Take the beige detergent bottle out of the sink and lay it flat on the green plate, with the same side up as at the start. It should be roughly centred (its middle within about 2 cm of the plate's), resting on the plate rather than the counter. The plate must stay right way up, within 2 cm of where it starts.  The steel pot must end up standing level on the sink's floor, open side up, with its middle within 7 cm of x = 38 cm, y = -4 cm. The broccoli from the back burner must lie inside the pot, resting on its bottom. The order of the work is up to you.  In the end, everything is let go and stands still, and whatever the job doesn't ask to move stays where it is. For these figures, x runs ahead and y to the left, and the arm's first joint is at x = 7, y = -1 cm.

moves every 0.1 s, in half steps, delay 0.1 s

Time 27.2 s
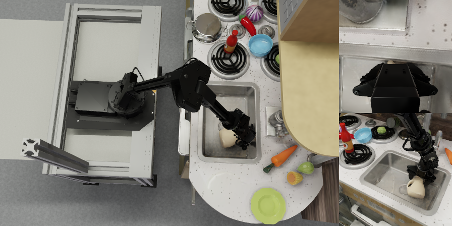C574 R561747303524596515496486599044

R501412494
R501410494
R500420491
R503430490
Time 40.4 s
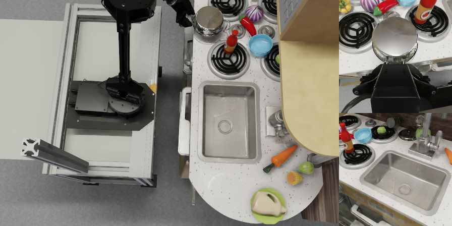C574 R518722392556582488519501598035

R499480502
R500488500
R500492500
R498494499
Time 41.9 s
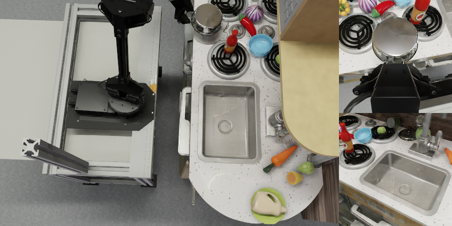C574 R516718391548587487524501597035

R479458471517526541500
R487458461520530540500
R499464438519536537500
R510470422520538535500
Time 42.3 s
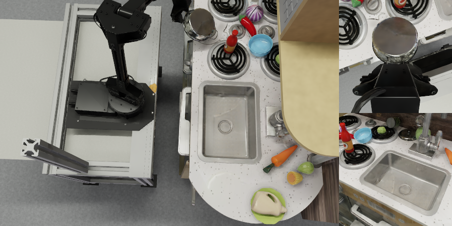C574 R511710385518598493541499591035

R517476409521540534500
R521476405522542530500
R526480405523544528500
R531482408525544529500
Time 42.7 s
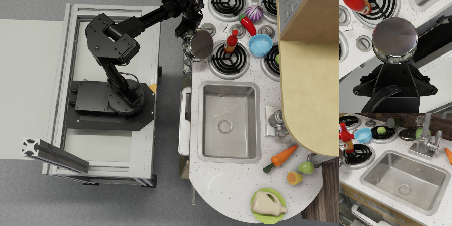C574 R513705368493600506562499578035

R536488411529542527500
R542492413530544525500
R548496419532544526500
R554500425534542525500
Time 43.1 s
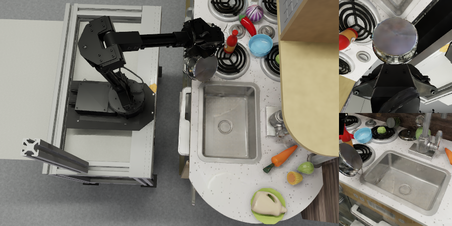C574 R520701352479593531580498560035

R564508427535542523500
R568510432536540522500
R571514436539538521500
R570518437542538520500
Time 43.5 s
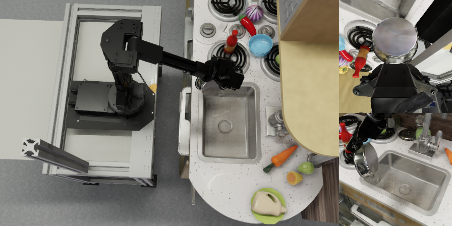C574 R531701340478578559593498538035

R563528441542536515500
R558534447543536514500
R545550458544536512500
R534564466544534510500
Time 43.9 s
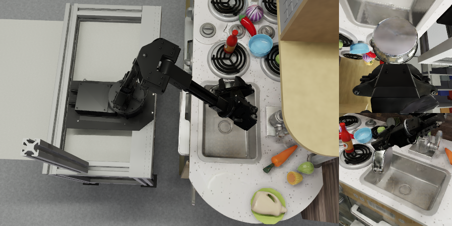C574 R544705330490554583599498514035

R517576477534526509500
R508582484521518507500
R503566472509510505500
R498552458502504505500
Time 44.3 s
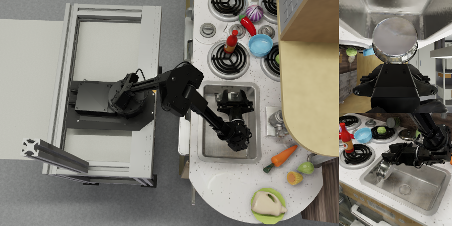C574 R548717326501535594600499500035

R497544442491502504500
R495546441484502505500
R493554446472502506500
R492558448465500506500
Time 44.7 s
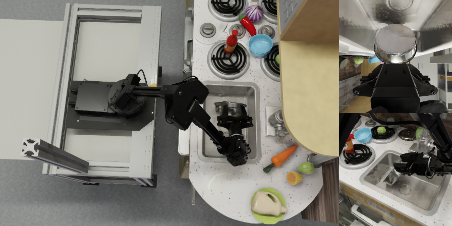C574 R549723316503541591600498497036

R493558453458500507500
R495556459452502506500
R493552467452502506500
R495546475454500505500
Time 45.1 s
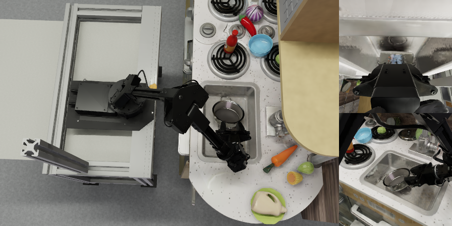C574 R548734306503566575600499497036

R494538486466498504500
R496530495476498503500
R494522499485500503500
R495516502489498503500
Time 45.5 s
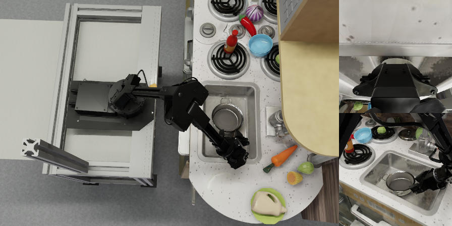C574 R548740301504581559600499496036

R494512503494498503500
R494510503
R494508506
R494508506
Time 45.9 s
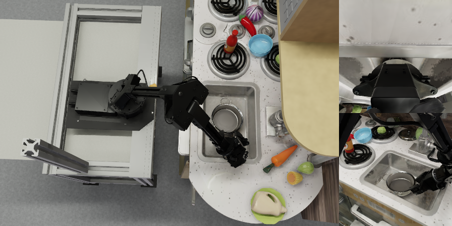C574 R548741301504583556600498496035

R494508506
R495506504
R496504503
hold
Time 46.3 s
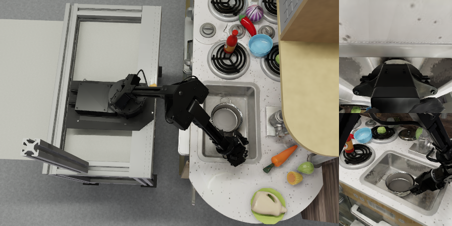C574 R548742301503583555600499496035

hold
R500500500499500502515
R500500500500500500515
R500498500502500501511
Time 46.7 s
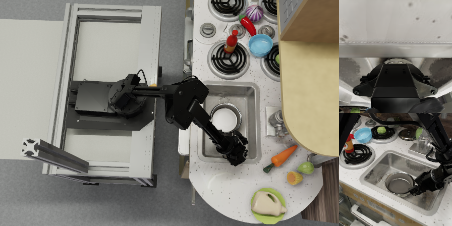C574 R547742301502584555600500496044

hold
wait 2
R501490494
R499478488
R500458491495486497500
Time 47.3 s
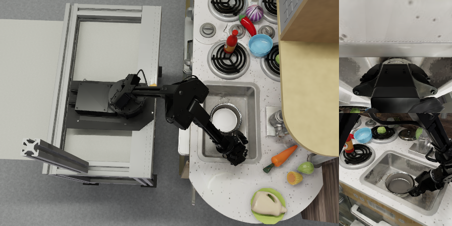C574 R547742301501583555600501497050

R503438495488472496500
R512436507482460491500
R515444519481452490500
R516458534482448491500
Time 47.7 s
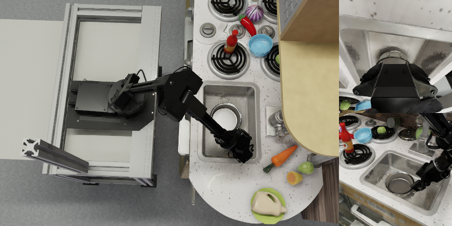C574 R547732300493588547599499516050

R520466535483448489500
R521476541483448489500
R525480543483446489500
R527484544484446487500
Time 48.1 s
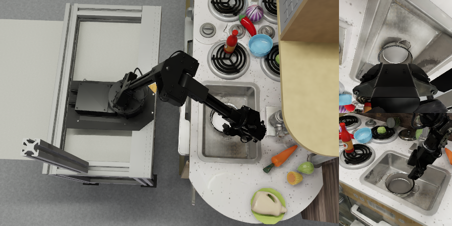C574 R551727307485593532587497549050

R527486544484446487500
R528488545485446485500
R527490546488446484500
R529490547488448484500
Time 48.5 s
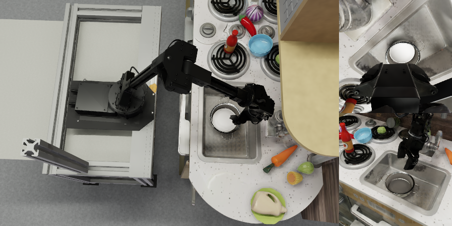C574 R555725316483597517562497578050

R530490546489448483500
R532490546490448481500
R530490546490448481500
R529488547491446479500
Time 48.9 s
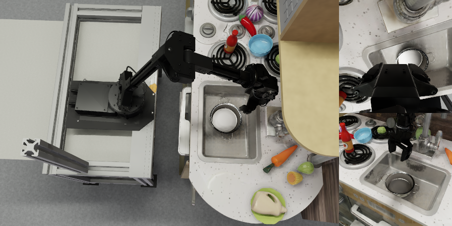C574 R560724324490599505530498595050

R529488547492448480500
R531488548492448480500
R534488547493448478500
R533490552497448480500
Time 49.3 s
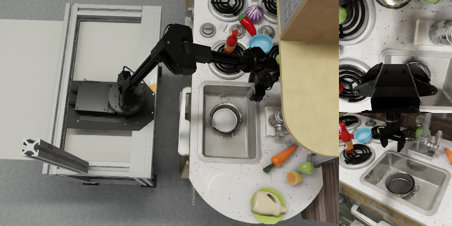C574 R566723333503600499494501600050

R535490553497448480500
R542490557497448480500
R546492563497448480500
R552496564499454481500
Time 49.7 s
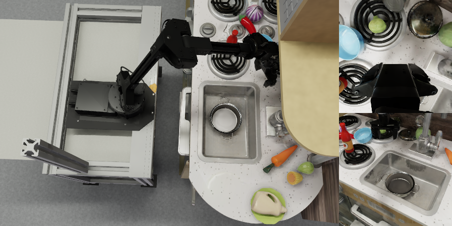C574 R573719343519598502459506591050

R552502564500460487500
R550502554501470489500
R540504544502478492500
R526506532500484496500
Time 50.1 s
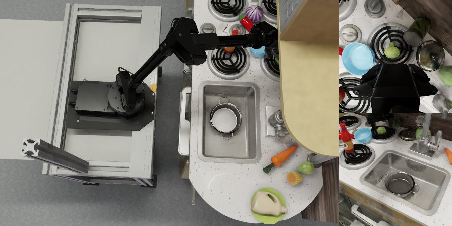C574 R583717353528596506439513578050

R516506525501490498500
R509504514
R501504507
R498506504
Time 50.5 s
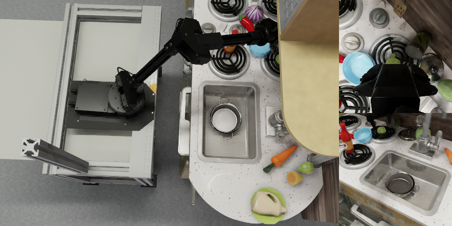C574 R588717357532594509434515574050

R498504504
R498504504
R498502504
R498504504
hold
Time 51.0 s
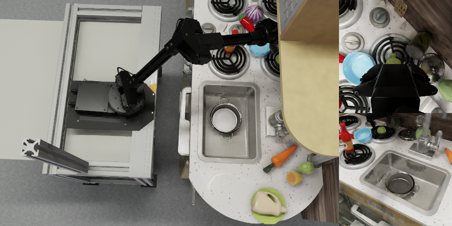C574 R587718358531595509434515573050

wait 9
R503508499496500507500
R503516499494500515500
R506532501493500521500
R505542503491500525500
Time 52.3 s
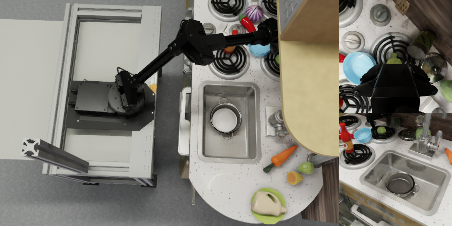C574 R588720358524597507433511573050

R505538503493500517500
R504532502496500507500
R503520499
R503510499499500502500
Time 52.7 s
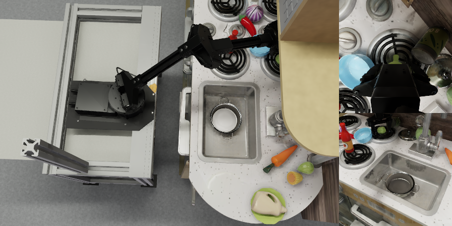C574 R588726359514599504431507573050

R500504500
hold
hold
hold
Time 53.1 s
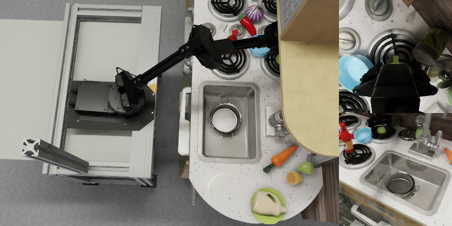C574 R589727359513599504431506573050

R501500498500500500494
R500500500500500500494
R501500498500500500488
R500500500499500502488
R500500500500500500488
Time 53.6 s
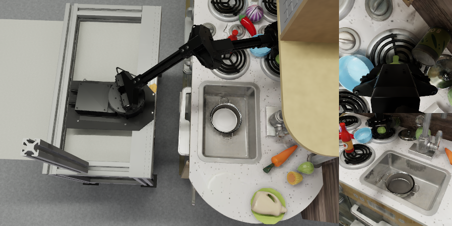C574 R589727359513599504431506573039

R501502498501500498488
R498502499500500500488
R498500499499500502488
R501500498500500500494
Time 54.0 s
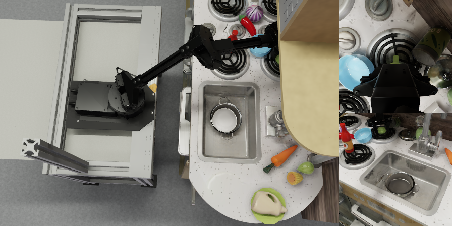C574 R589727359513599504431506572033

R503498499499500497494
R501490498499500497494
R498482499502500496504
R489468492505500487500
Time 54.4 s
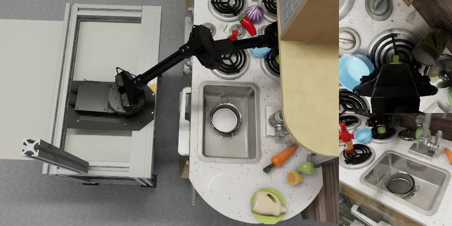C574 R589727359513599504431506572033

R482456483507502479500
R480448478508502477500
R481450481507500474500
R486466479506502480500
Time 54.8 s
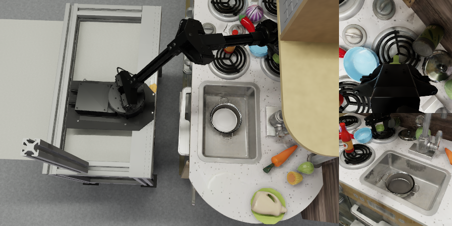C574 R584721357525597507431512572033

R490476481504502488500
R498486487503502495500
R502490492
R505494496
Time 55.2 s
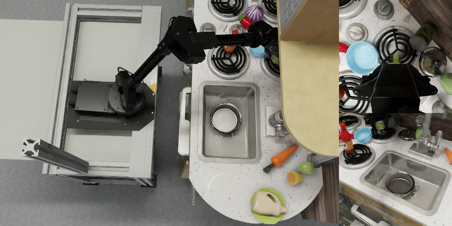C574 R582718355531595509432515572033

R505496496
R505494496
R503496495
R503496495
R502498496
hold
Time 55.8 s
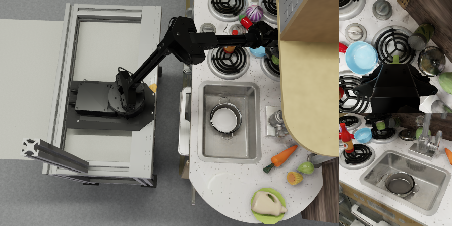C574 R583717355531595510432515572033

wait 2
R489498487
R476500473499500502500
R450502449496502507500
R432500427494502508500
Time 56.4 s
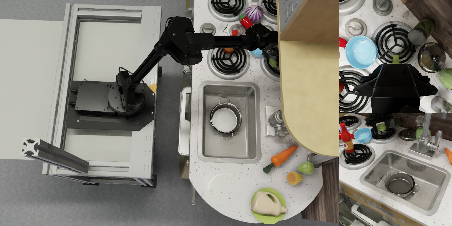C574 R579717351530595509432515572033

R423498416494502508500
R420496412495502509500
R420506412495502509500
R421514415495504509500
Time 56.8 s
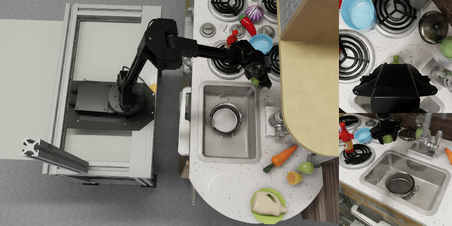C574 R564718335524597505431513571033

R427540420495504513500
R437562428497502514500
R448584440496502516500
R454594450498504517500
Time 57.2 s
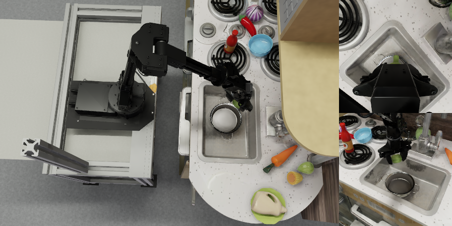C574 R552725320519598502430512571033

R469594472500502513500
R482584488500502509500
R489562499
R489544503
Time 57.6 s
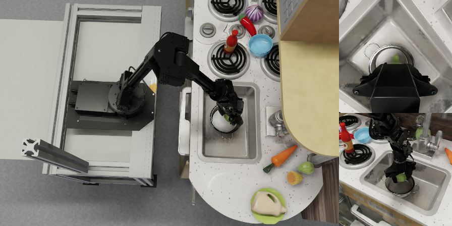C574 R548740315514599501431509571033

R492528502
R492522502
R494514503
R494508503
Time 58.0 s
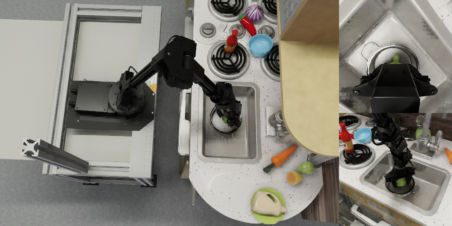C574 R548745315513599501431509572033

R495506504
R495506504
R494508503
R496506503
R496504503
R497504501
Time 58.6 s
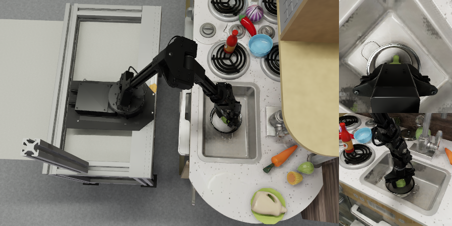C574 R547745315513599501431508572033

R497502501
hold
hold
R498500499500500500514
R500498500500500500514
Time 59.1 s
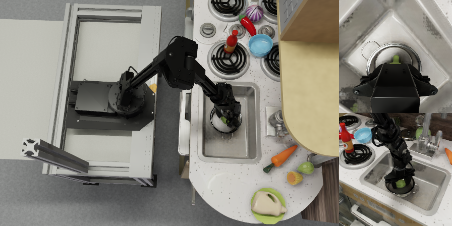C574 R547746315512599501431508572033

R499488502500500500510
R502478501
R502450501
R502424501
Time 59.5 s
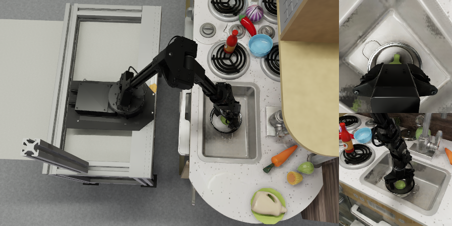C574 R546744315511599502430507572046

R500396504
R494384506
R490386515
R488394523
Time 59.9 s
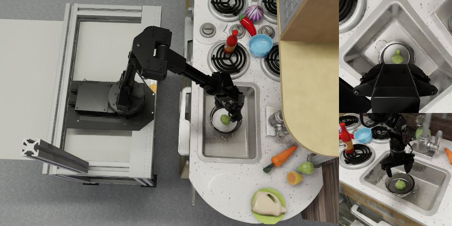C574 R544726316510599503431505573046

R489414526
R491430525
R496450516
R502462510
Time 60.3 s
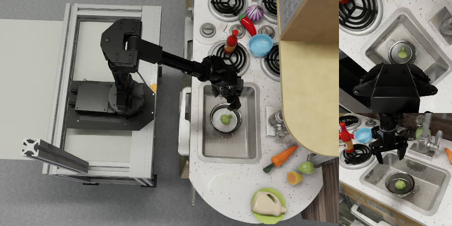C574 R541712321510599503431505573046

R502476505
R501488503
R502492501
R503494499
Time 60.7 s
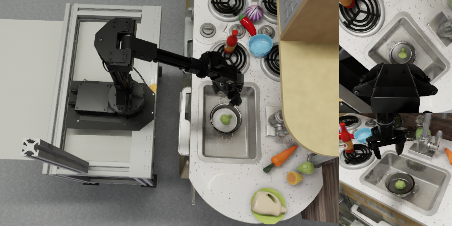C574 R541709322511599503431506572046

R503494499
R503494499
R502494501
R500496500
hold
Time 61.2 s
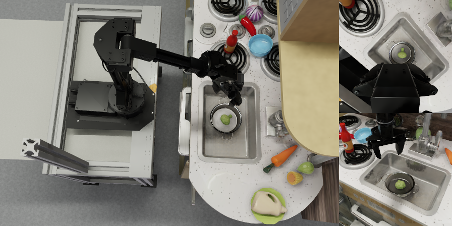C574 R541708322511599502431506572046

hold
hold
hold
hold
